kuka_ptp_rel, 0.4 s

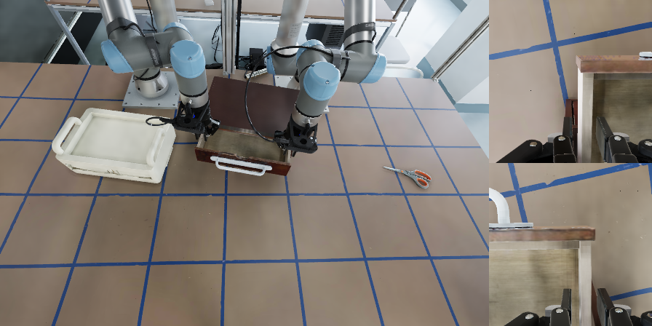R joints 110 -88 113 -116 -90 31, 405 -89 175, 0 0 -100, -19 -98 0, 26. L joints -93 -92 -113 -65 90 7, 464 213 173, -1 0 -100, -19 -98 0, 26. Camera 876 8 809, -50 7 -86, 3 100 6

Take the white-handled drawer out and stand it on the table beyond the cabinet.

R: PTP_REL {A1 0.05, A2 0.06, A3 0.00, A4 -0.07, A5 0.00, A6 0.10}
R: GRIP(0.2)
L: PTP_REL {A1 0.09, A2 -0.07, A3 0.00, A4 0.06, A5 -0.01, A6 0.53}
L: GRIP(0.0)
